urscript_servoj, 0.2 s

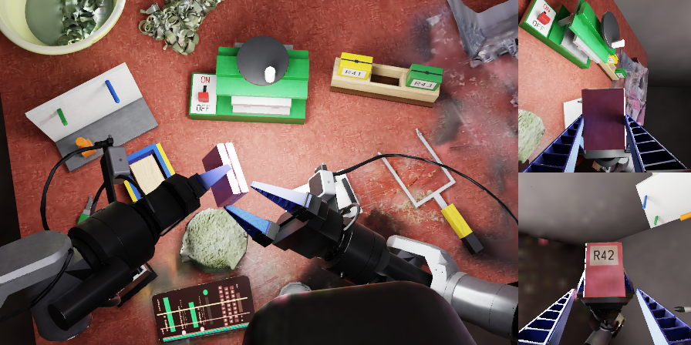R joints -24 -32 69 -74 -29 -62 24, 316 36 198, 53 76 37, -15 51 -85, 82. L joints -37 83 -62 -135 10 17 -45, 348 72 217, 54 -68 -50, 14 -51 85, 54. Camera 133 36 1120, 23 -3 -97, -12 -99 0
servoj([-0.4165, -0.5621, 1.1972, -1.2936, -0.5061, -1.0828, 0.4114]) # right
rq_move(52) # right
servoj([-0.6530, 1.4404, -1.0738, -2.3628, 0.1795, 0.2952, -0.7780]) # left
rq_move(122) # left

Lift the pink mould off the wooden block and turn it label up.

servoj([-0.4318, -0.5547, 1.1970, -1.2950, -0.5055, -1.0719, 0.4120]) # right
rq_move(150) # right
rq_move(222) # left
